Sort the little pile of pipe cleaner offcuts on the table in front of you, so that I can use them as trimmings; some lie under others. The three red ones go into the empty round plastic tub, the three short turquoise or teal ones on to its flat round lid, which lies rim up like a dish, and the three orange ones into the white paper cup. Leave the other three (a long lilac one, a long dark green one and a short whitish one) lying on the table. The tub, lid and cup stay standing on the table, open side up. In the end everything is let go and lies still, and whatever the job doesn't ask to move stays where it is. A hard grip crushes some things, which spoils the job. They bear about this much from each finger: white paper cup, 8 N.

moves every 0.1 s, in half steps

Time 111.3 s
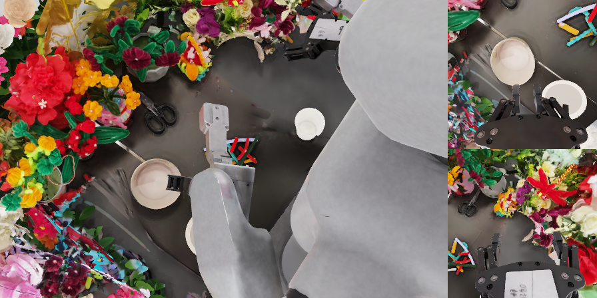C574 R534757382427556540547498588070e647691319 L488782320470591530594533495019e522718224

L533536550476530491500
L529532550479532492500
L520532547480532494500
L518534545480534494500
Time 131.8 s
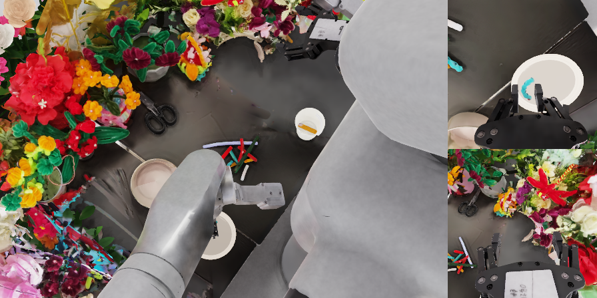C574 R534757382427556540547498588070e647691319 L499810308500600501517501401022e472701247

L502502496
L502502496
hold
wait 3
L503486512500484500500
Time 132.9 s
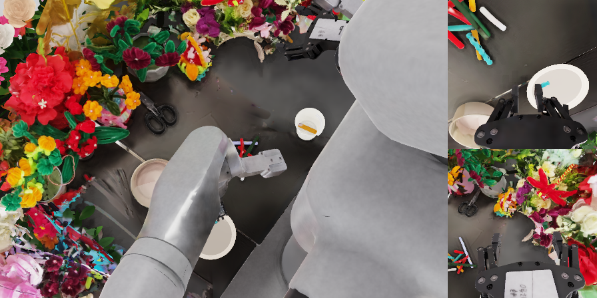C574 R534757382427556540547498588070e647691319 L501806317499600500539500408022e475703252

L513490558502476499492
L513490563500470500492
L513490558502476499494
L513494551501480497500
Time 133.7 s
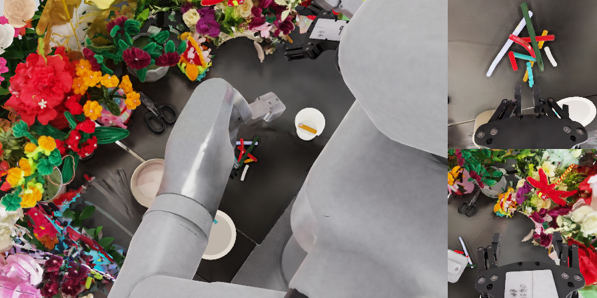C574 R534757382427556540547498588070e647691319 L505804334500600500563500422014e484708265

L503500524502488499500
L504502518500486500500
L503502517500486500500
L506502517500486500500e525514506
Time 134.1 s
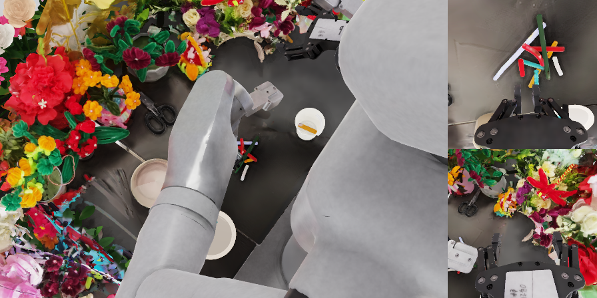C574 R534757382427556540547498588070e647691319 L505804338499600500569501428014e486710267

L503502517500486500500e525514506
L509502515501486497500
L504500510501492497500
L502498503
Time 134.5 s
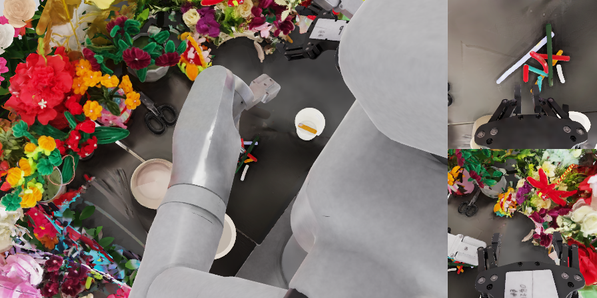C574 R534757382427556540547498588070e647691319 L506805339500600500574500433014e490712268

hold
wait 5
L499520503
L498542501
L503542498
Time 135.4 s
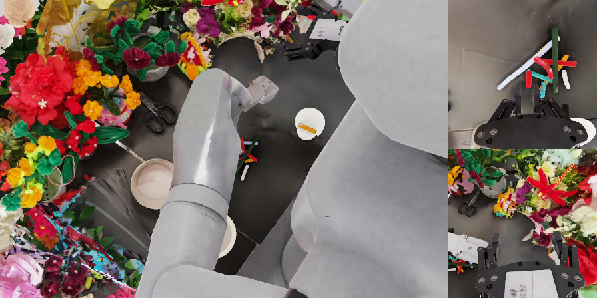C574 R534757382427556540547498588070e647691319 L505809340500600500574500433014e492712269

L505530497
L503518501
L502512499
L501508502500500500491
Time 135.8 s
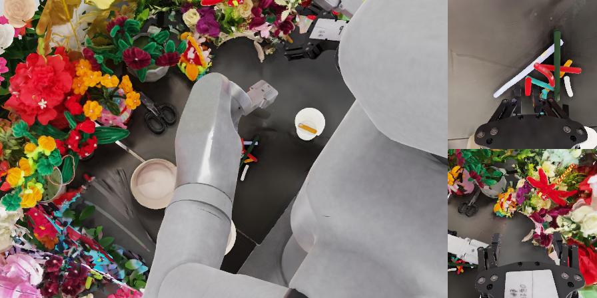C574 R534757382427556540547498588070e647691319 L505813340500600500574500433013e494713269

L503506501500500500491
L503504501500500500495
hold
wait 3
L500492500
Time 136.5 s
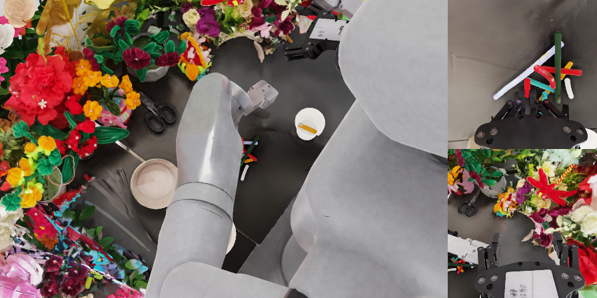C574 R534757382427556540547498588070e647691319 L506813340500600500574500433004e494713270

L500482500
L497468499
L494462499
L486460497
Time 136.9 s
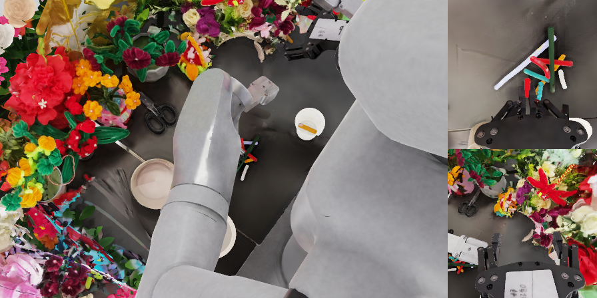C574 R534757382427556540547498588070e647691319 L506807339501600500575499433004e491712268

L480462494
L483476496e489498486
L492492498e502502492
hold
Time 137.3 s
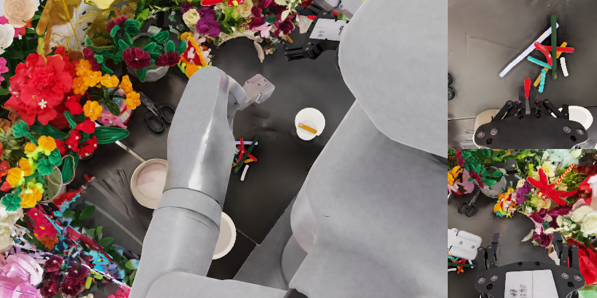C574 R534757382427556540547498588070e647691319 L503804339500600500574500433004e489711266

hold
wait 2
L478492490500508500500
L457486480500516500500
L434484470499516503500
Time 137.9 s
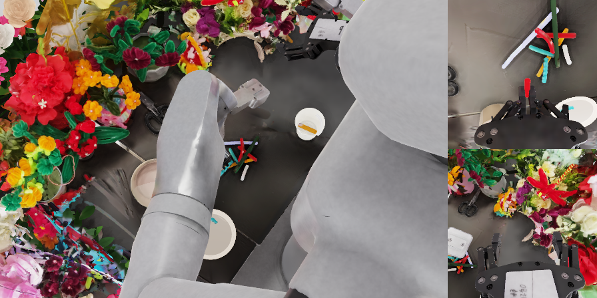C574 R534757382427556540547498588070e647691319 L499802336501600500570500428004e485709263

L431484468499514503500
L435486472501512502500
L435492472501510502500
L433496468498512501500
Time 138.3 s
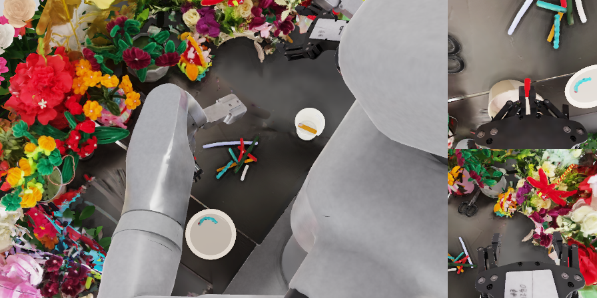C574 R534757382427556540547498588070e647691319 L486800330501600501563500422004e478705258

L434498470498510501500e464470480
L445514475499510503500
L454526479499510503500
L467530481498508501500
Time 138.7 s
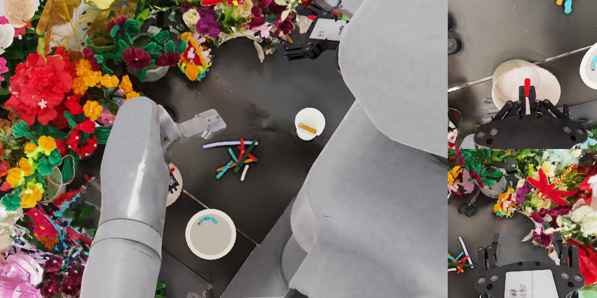C574 R534757382427556540547498588070e647691319 L477803327500600501557500418004e474702255

L472524485498506501500
L483516487
L490516492498504501500
L496518498500506500500
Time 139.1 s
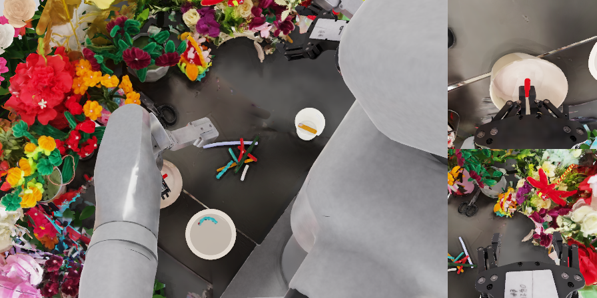C574 R534757382427556540547498588070e647691319 L474806325500600501554500416004e474702255

L501520497500506500500
L501518497498506501500
L501516497498506501500
L502516499
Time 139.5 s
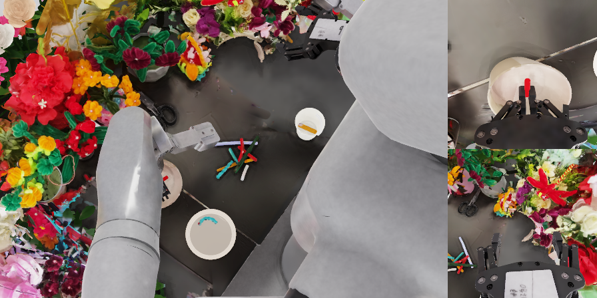C574 R534757382427556540547498588070e647691319 L474809325500600501551500414004e475703256

L501514497500504500500
L501510497500504500513
L499506498498502501513
L502502499498502501510
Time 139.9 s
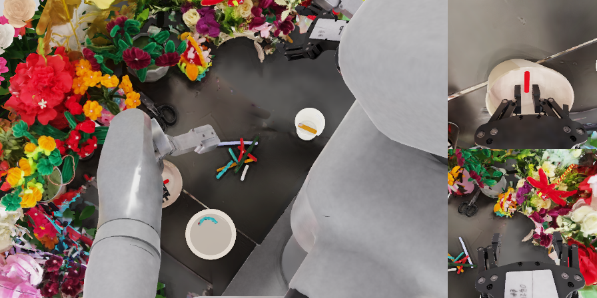C574 R534757382427556540547498588070e647691319 L474810325500600500549500413015e475703257

hold
hold
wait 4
L500482500500514500500
L500464500500528500500
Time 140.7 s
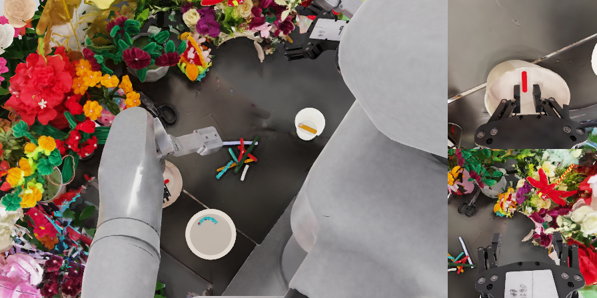C574 R534757382427556540547498588070e647691319 L474808325500600500543500410017e474702257

L509448504501534502500
L521440503501536502500
L549462507502536499500
L563486510500536500500
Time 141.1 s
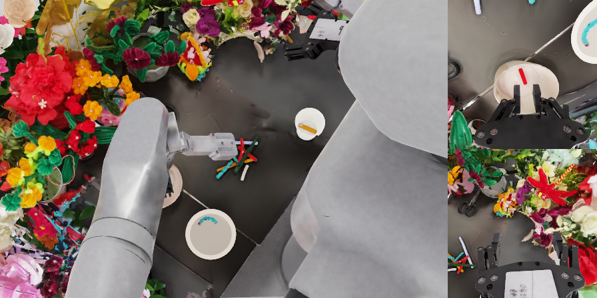C574 R534757382427556540547498588070e647691319 L480800326499600500520500402017e470698256

L550500504499522498500
L552498508502522499500
L554500507500526500500e495490526
L552500508499522498500e495488529
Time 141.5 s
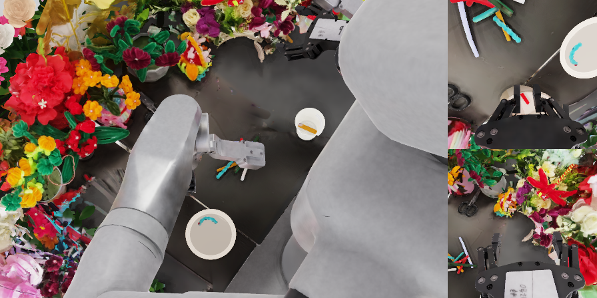C574 R534757382427556540547498588070e647691319 L491800327500600500503500400017e470697259

L536504508500520500500
L534510505500518500500
L535512504500518500500
L530510503500514500500
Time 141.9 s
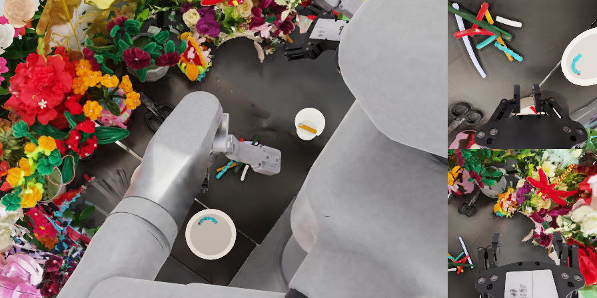C574 R534757382427556540547498588070e647691319 L498801328500600500491500400017e471697263

L523508502500510500500
L517510501500510500500e498492520
L514510500500512500500e497490521
L507508500500514500500
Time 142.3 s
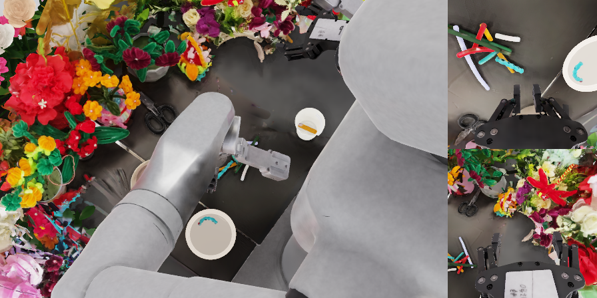C574 R534757382427556540547498588070e647691319 L501803328500600500483500402017e471697266

L508508502500514500500
L508510502500512500500
L509508504500510500500
L503504501500550500500
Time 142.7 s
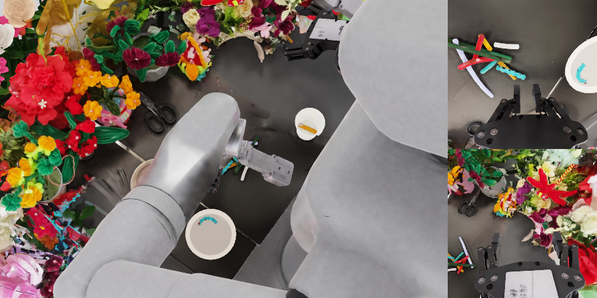C574 R534757382427556540547498588070e647691319 L503804329501600500469501405017e471696269

L500502500500594500500
L493500500499608503500
L491500501499608503500
L493500500501608502500
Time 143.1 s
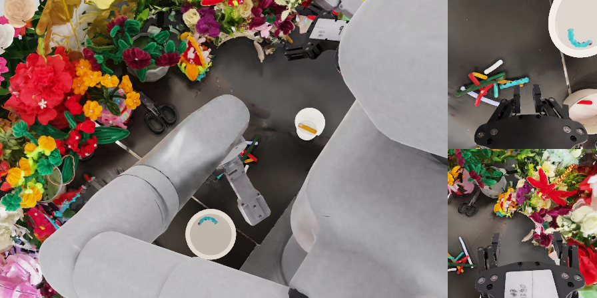C574 R534757382427556540547498588070e647691319 L504804329501600501412501453017e469688277

L490500499499608503500
L492500498499608503500
L493498500499608503500e504476528
L492498495498590504500e502488515
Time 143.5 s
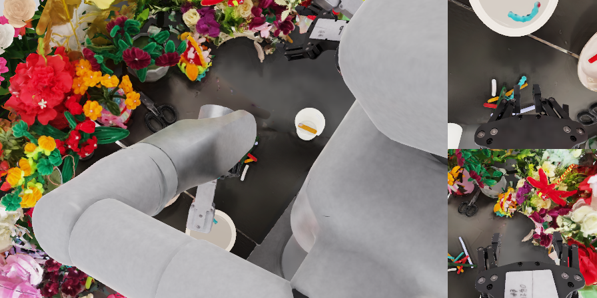C574 R534757382427556540547498588070e647691319 L503804329500600501404500528017e469681285

L501500497497574499500
L503500498499540498500
L494500499499510503500e501498502
Le497506492
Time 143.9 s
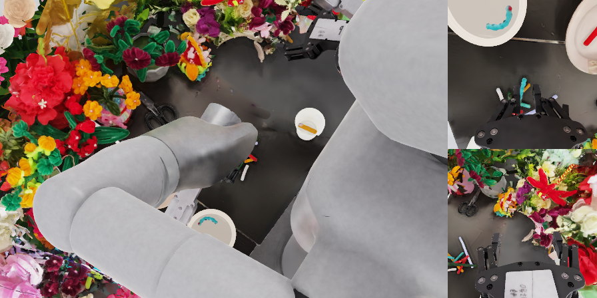C574 R534757382427556540547498588070e647691319 L503804329500600500414500551017e470679288

hold
hold
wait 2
L503520501
L503542501
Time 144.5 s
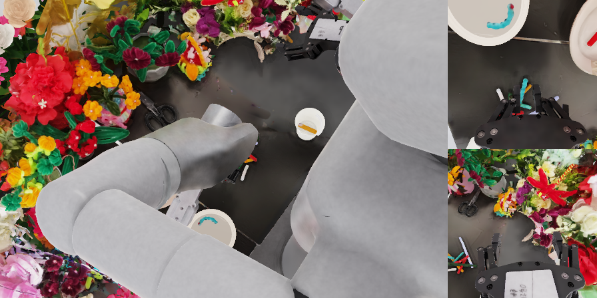C574 R534757382427556540547498588070e647691319 L503807329500600500414500551017e470681287

L502544499e517544485
L500532496e511542477
L502520496
L500512500
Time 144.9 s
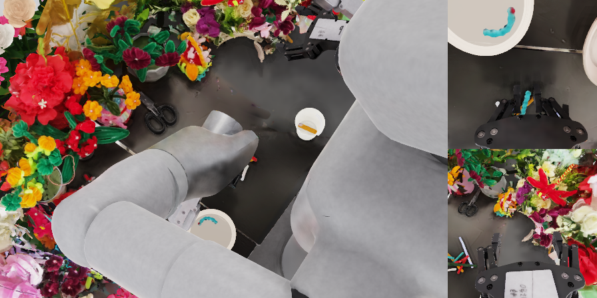C574 R534757382427556540547498588070e647691319 L503812328500600500414500551017e473688285

L499508503500500500489
L499506503502500499489e503522479
L500504500500500500492e501520478
L502504496
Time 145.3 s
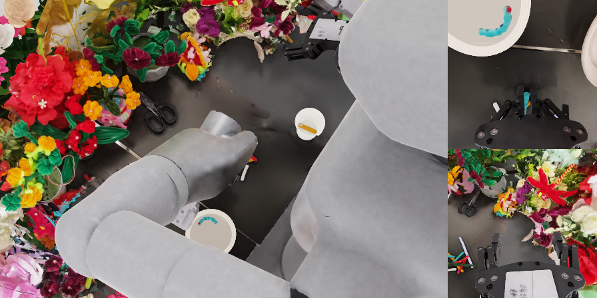C574 R534757382427556540547498588070e647691319 L503813329500600500414500551007e473690282

hold
hold
hold
L501492497
L501484497
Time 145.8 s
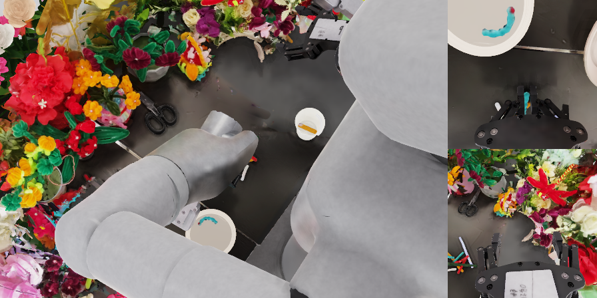C574 R534757382427556540547498588070e647691319 L504812328500600500414500551007e473690282

L499470498
L496462498
L496460493
L495462489
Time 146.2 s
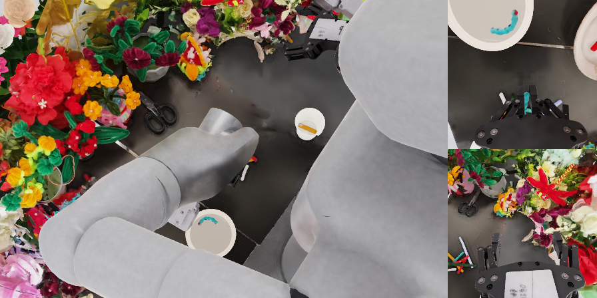C574 R534757382427556540547498588070e647691319 L503805327500600500414500551007e469687280

L497478492
L499492498
hold
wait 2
L496500490500484500500
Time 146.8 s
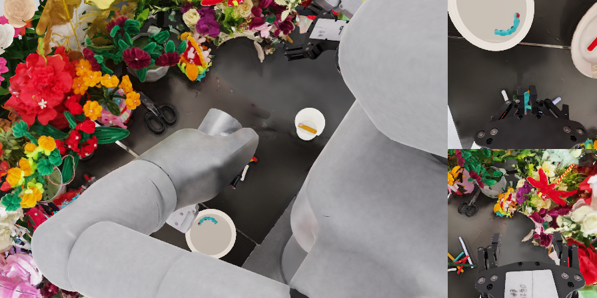C574 R534757382427556540547498588070e647691319 L503803326500600500413500549007e468686277

L495500480500468500500
L499506465499462498500
L501506460501462497500
L500506455501460497500e495516447
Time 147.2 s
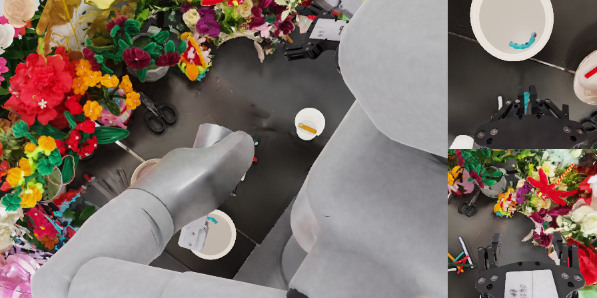C574 R534757382427556540547498588070e647691319 L502804320500600500403500524007e467691267

L499506456499460498500e494512449
L497506457500462500500
L499506456500462500500
L499506453499462498500
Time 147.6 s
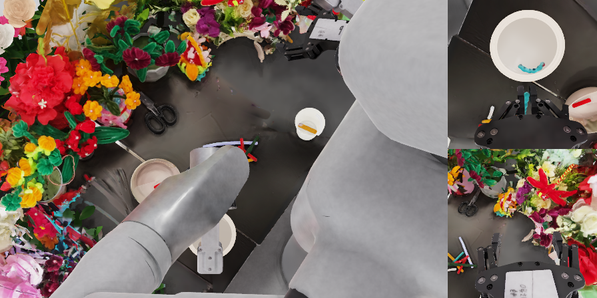C574 R534757382427556540547498588070e647691319 L501805312500600500400500497007e467693256

L499506456501460497500
L496506455500460500500
L498506454500462500500
L499508456499462498500
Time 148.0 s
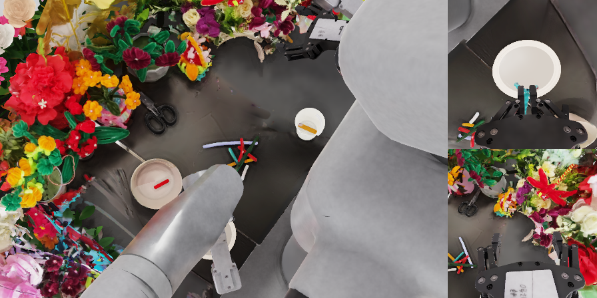C574 R534757382427556540547498588070e647691319 L499806303500600500405500469007e468695246

L498508459499464498500
L499506472500476500500
L501508478500482500500
L500510481500482500500
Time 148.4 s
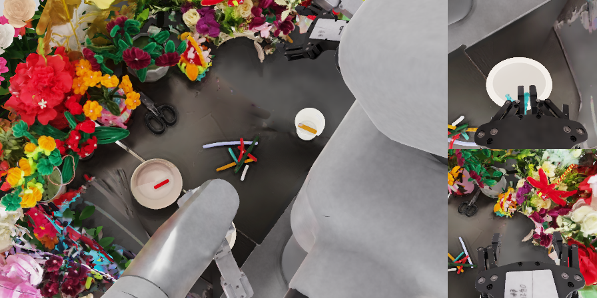C574 R534757382427556540547498588070e647691319 L499807298500600500412500453007e469695240

L500510481500482500500
L499508484500484500500
L500506488499488498500
L502508492499484498500
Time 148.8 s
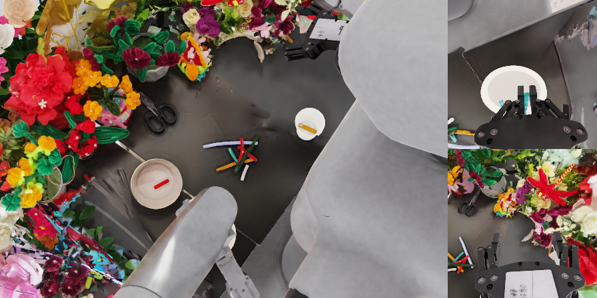C574 R534757382427556540547498588070e647691319 L499809295500600500418500443007e470696237

L499512494500476500500
L497516492500474500500
L499512494500484500500
L500506496498496501508
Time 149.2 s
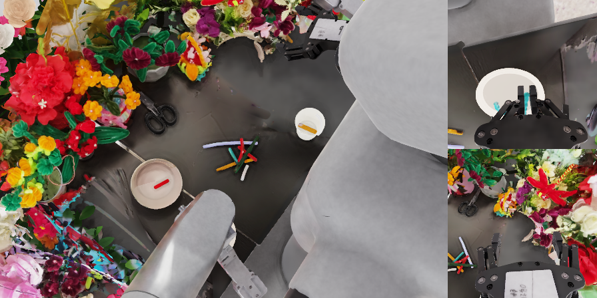C574 R534757382427556540547498588070e647691319 L499811294500600501426501433007e471697236

L499502498498500501508
L500502500500500500506
hold
hold
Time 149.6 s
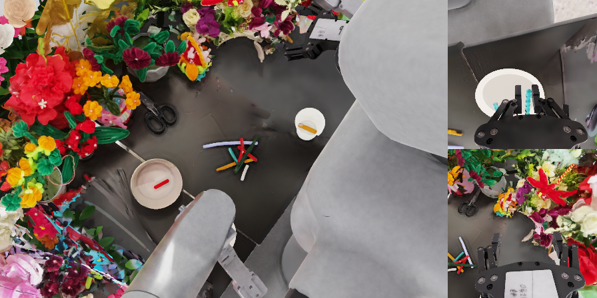C574 R534757382427556540547498588070e647691319 L499811294500600500426500433013e471697236

hold
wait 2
L507484515499498498500
L515466528495496496500
L525466555
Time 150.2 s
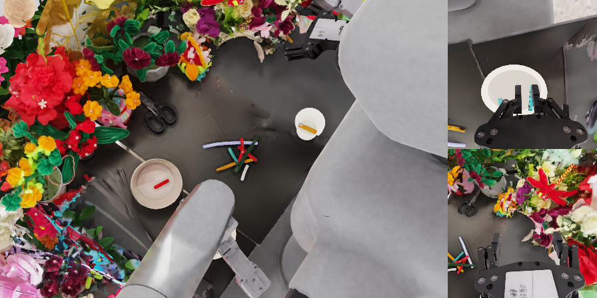C574 R534757382427556540547498588070e647691319 L500807297502600497427499432013e472698238

L530478571500498496500
L529486566
L525486567498498497500
L529488566
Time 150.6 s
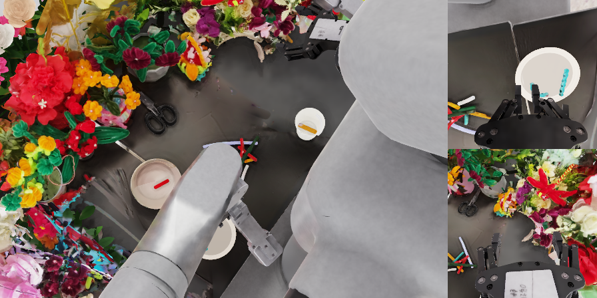C574 R534757382427556540547498588070e647691319 L506805309504600496428500430013e474702248

L528488568498498497500
L529490566
L527488570498498497500
L529488566e509496572
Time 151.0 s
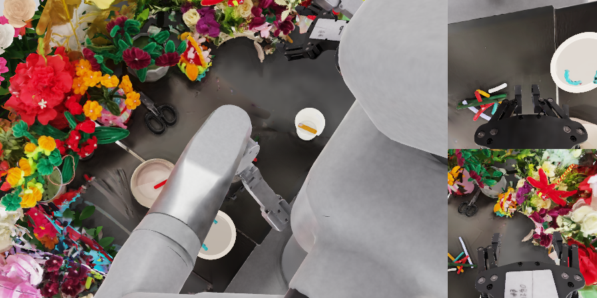C574 R534757382427556540547498588070e647691319 L513803322507600494430501429013e477704260

L525492562499498498500e509490572
L518496552497500499500
L517498543
L515498535497500499500
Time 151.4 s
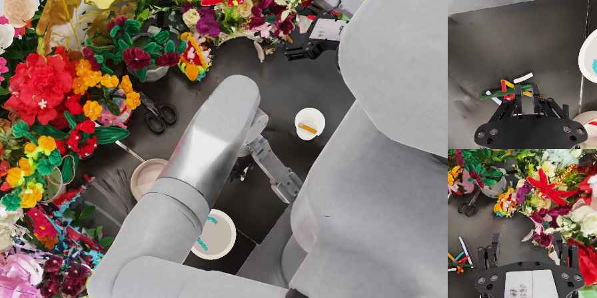C574 R534757382427556540547498588070e647691319 L516802331508599492430500429013e480704270

L513496529
L510500524499498498500e502486537
L507502519e498482534
L499502517
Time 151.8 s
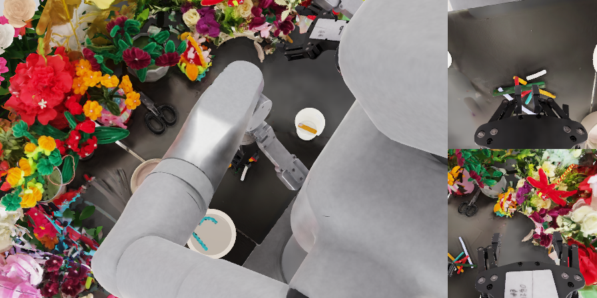C574 R534757382427556540547498588070e647691319 L519802336510599491431500428013e481702277

L504502514497500499500
L507502512
L506502513
L507502512
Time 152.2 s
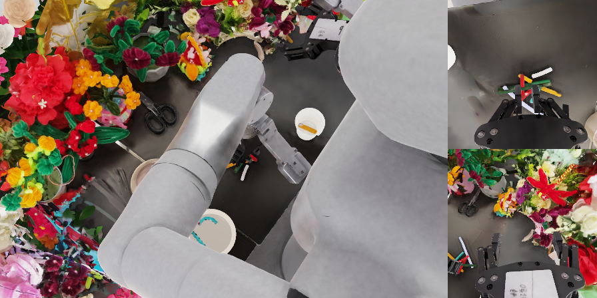C574 R534757382427556540547498588070e647691319 L520803338510599490431500427013e483702280

L504500507e500490514
L502500503e495490510
L496500500
hold
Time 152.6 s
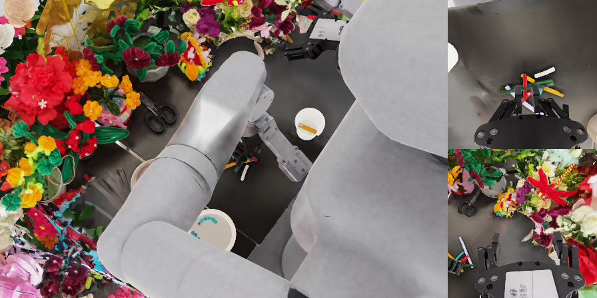C574 R534757382427556540547498588070e647691319 L520803339510599490431500427013e483701282

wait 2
L504518500
L506534499
L505540492
L505536492
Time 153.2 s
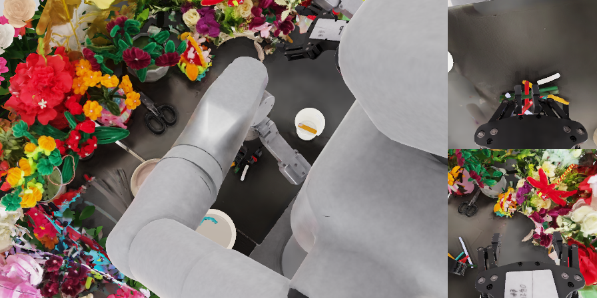C574 R534757382427556540547498588070e647691319 L521809339510599491431500427013e485702283

L503524493
L504514495
L501510497499500498492
L501508497499500498492
